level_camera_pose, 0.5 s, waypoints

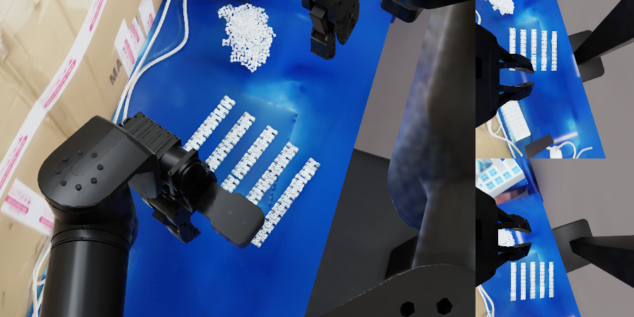R 149 836 433, 14 98 -11, -60 0 -80, 25. L -53 869 167, 15 98 -11, -60 0 -80, 24. Camera 987, 0 96 29, 100 0 0
R537709358514598489440500420025 L487717292515598489440500420024

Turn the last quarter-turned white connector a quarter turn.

L483709287514598490440500420025
